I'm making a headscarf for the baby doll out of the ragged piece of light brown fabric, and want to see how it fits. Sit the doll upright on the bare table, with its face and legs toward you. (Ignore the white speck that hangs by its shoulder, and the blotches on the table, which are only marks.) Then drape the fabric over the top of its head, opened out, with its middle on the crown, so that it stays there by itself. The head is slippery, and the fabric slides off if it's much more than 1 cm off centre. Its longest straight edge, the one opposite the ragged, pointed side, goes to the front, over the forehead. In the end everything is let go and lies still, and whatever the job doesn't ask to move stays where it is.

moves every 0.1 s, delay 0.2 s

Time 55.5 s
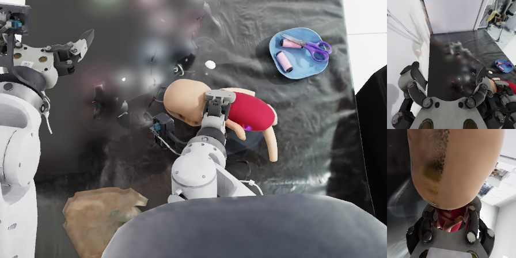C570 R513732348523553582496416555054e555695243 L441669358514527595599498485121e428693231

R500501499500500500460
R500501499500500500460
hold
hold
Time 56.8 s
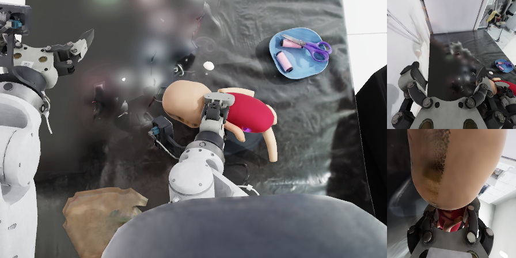C570 R512729347524547585494413550052e556696242 L441669358514527595599498485121e428693231

R500495503
R501495503
R501494503
R500494503
R500495503
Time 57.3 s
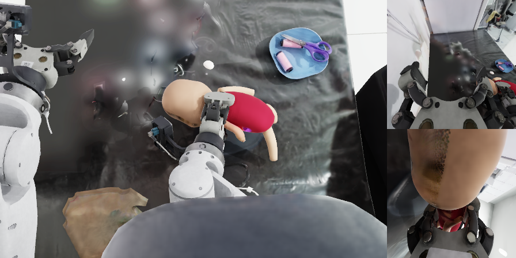C570 R512729347524546586494413548052e556696242 L441669358514527595599498485121e428693231

R500497502
hold
hold
hold
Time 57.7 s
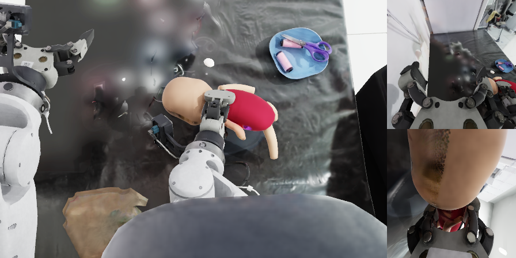C570 R512728348524545586494412548052e558696241 L441669358514527595599498485121e428693231

R501494498500494505490
R501489496501487510490
R506488495501486511490
R508490495500486510490
R506488495500486511490
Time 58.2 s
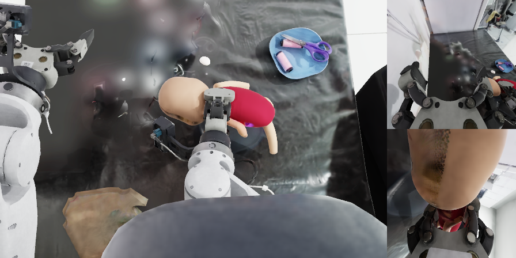C570 R511723347502546589499411546052e568697239 L441669358514527595599498485121e428693231

R506488495499486511490
R505488496498486511490
R506488497497486511490
R505487497496486511490
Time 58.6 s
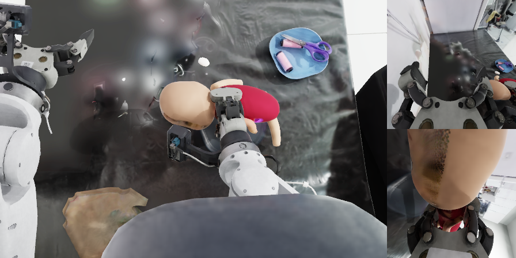C570 R511718345478545586504412547052e581695236 L441669358514527595599498485121e428693231

R505487497496487511490
R503486498496487511490
R502486499495487511490
R501485500494488511490
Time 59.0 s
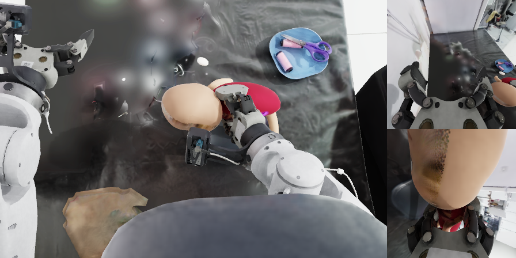C570 R510712343449544574509417555052e593691236 L441669358514527595599498485121e428693231

R501487500493488511490
R499488500492488511490
R498489500492488510490
R495489499492489511490
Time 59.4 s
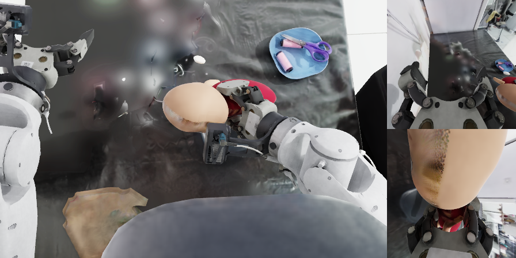C570 R508708342431541560511425565052e597688239 L441669358514527595599498485121e428693231

R494490499490489511490
R492492498489489511490
R490491498489490511490
R487495496488491510490e500489520
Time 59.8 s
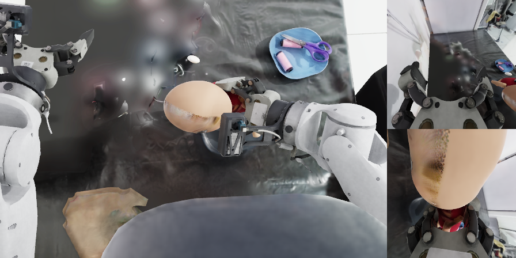C570 R505704340416536541510436576052e597685245 L441669358514527595599498485121e428693231

R486496496488491510490e500487522
R486499496488492509490
R485500496487493509490
R480500495487494509490e489493518
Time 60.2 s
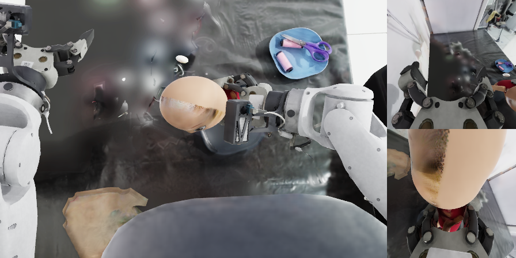C570 R500703338407529524507452587052e595681253 L441669358514527595599498485121e428693231

R479501497487495509490e490491519
R478505497487496507490
R476507497486497507490
R473507497486498507490
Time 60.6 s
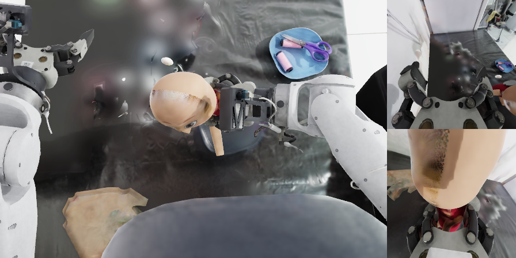C570 R490704336403519511505473596052e589680260 L441669358514527595599498485121e428693231

R473507499486499506490e481495515
R474507500486499506490e483492516
R479509501489499503490
R482507500491500503490
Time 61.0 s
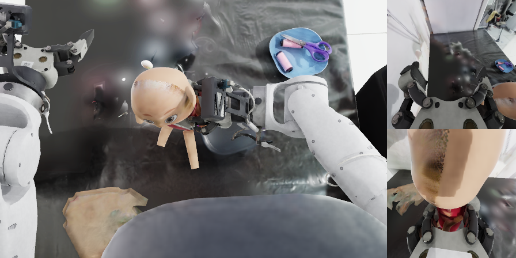C570 R481707336401513507505490599052e582680264 L441669358514527595599498485121e428693231

R484505500493500503490
R487504501494500502490e490492511
R490502502495500502490e494490511
R494503501497499501490
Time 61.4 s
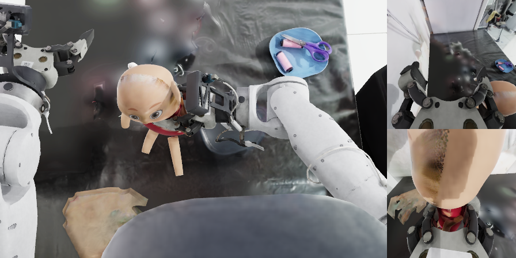C570 R474710336401510506506502600052e575679267 L441669358514527595599498485121e428693231

R494503501496500501490
R493502501496500502490
R493501501496500502490e493493508
R494502501497500501490e495492508
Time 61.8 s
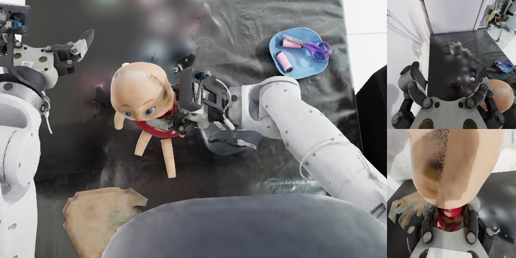C570 R472711337401509505506507600052e573676270 L441669358514527595599498485121e428693231

R497501500
hold
hold
hold
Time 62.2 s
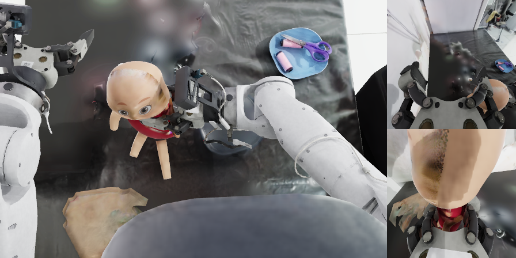C570 R470712337401510504505508600052e571675272 L441669358514527595599498485121e428693231

R500501500
R499505500
R499508500
R499505500
R500504500e497493506
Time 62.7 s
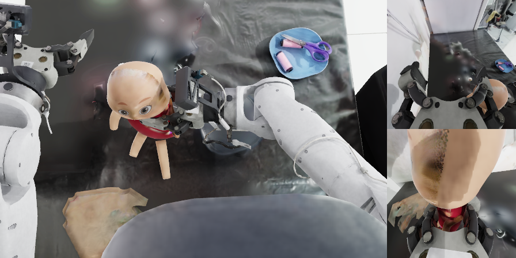C570 R470714337401509505506509599052e570674272 L441669358514527595599498485121e428693231

R500506500e496493506
R502507499
R501506500
R500506500
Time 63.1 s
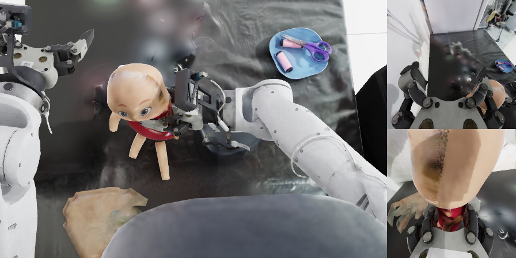C570 R470715337400509505505509599052e568673273 L441669358514527595599498485121e428693231

R500506500
R500504499
R501504499e499496503
R501504499e499496503
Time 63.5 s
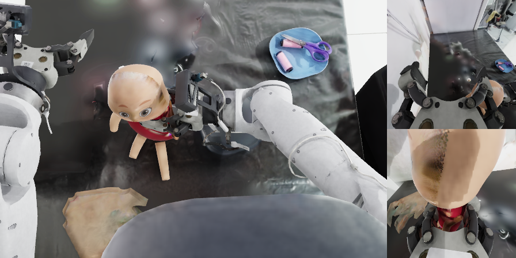C570 R470716337400508505505509599052e567673274 L441669358514527595599498485121e428693231

R502504499
R502503500
R500500500
hold
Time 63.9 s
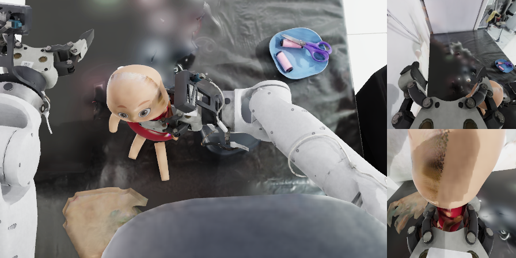C570 R470716337400508505505509599052e567672274 L441669358514527595599498485121e428693231

hold
hold
hold
R500500500500500501528 L499511489496498499460
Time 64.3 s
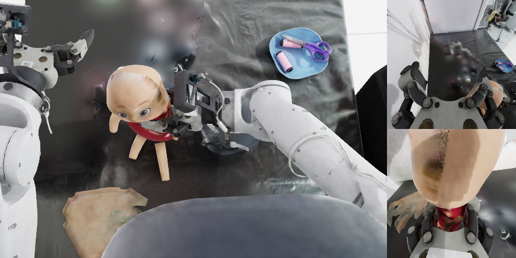C570 R470716337400509505505509599052e567672274 L441669358514527595599498485121e428693230

R500500500500500501528 L499521478492495498460
R500500500500500500523 L499525474490495498460
R499498499500500500506 L501524474490495497460
L499525474491494497463
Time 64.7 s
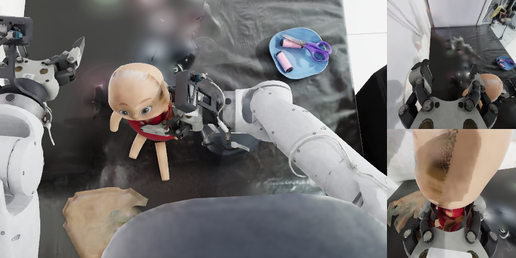C570 R470717337400509505505509599079e568672274 L440676350509538592600495492070e430694225

Re499495504 L501525474491495498478
R510500500e508494504 L500526473490495498492
R521501499 L500524473490495497500
R526500501 L500524474491495497500
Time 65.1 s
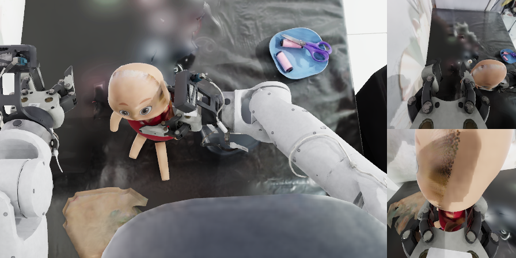C570 R472716337400508504505509600079e571671274 L439687339503550586600491502040e433696217

R526499500500501502500 L501524474491495497500
R526499498500502503500 L501526473490495497500
R526501497499502502500 L501524474491495497500
R528501497500504504500 L501524473491495497500
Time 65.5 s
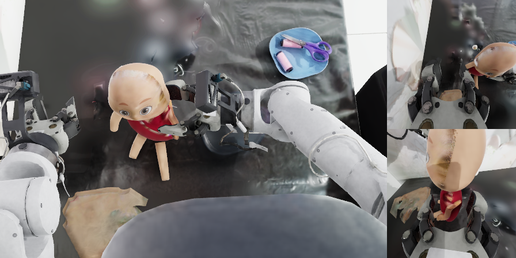C570 R482715336400506506506508599079e579671273 L438697328499561579599488511040e435696209

R529500497500506507500 L501524472491495497500
R529503495500506507500e521500491 L501523472491495498500
R528503495500506507500e520500492 L501524472491495498500
R529503495500506506500 L502524472491495497500
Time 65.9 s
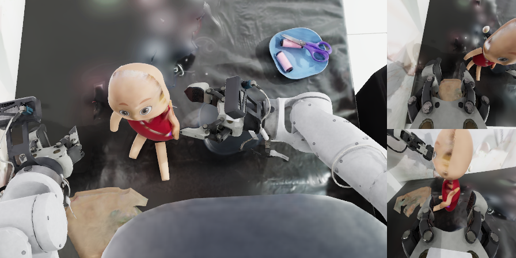C570 R493714336401496514513508599079e587672269 L438706317495571570597487520040e438695202

R529503495500506507500 L502523472491494497500
R517503496499504504500 L502522472491494497500
R505503499 L503523471491495497500e504494481
L502523472492495497500
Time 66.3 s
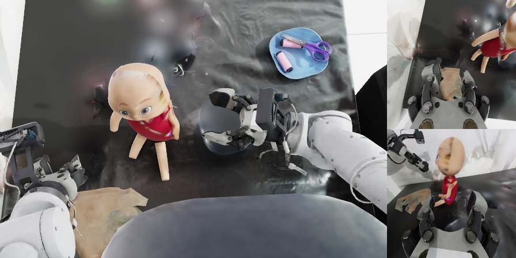C570 R502715334402490520519508598079e591673266 L438714307492579561595487529040e440693195

L502523471492495497500
L502523470491494497500
L503522471491495497500
L503522471492495497500
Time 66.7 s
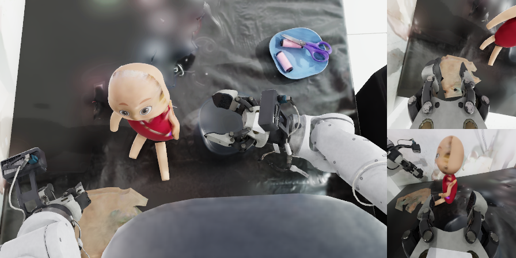C570 R502715334403489520519509598079e592672266 L439725294491587549591487539040e443690187

Re500495504 L503523470492494497500
Re500494505 L503521473492495498500
L502513483495497499500
L502511486496497498500
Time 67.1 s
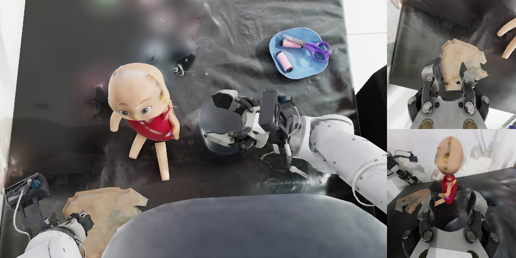C570 R502715334403489520519509598079e592672267 L439733283491591539588489546040e445688181

L501511486496497498500
L500511486496497499500
L500509489497498499500
L501507491497498499500
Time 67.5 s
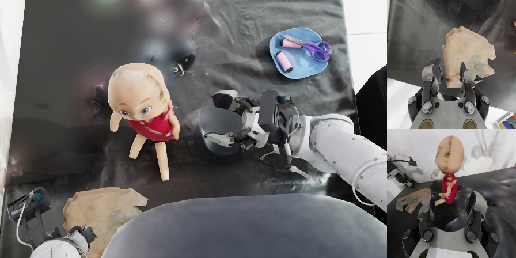C570 R502715334403489520519509598079e592671267 L440737278491594534586490550040e447686179

L500506492498498499500
L501505493498499499500
L500505493498499500500
L500505494498498500500
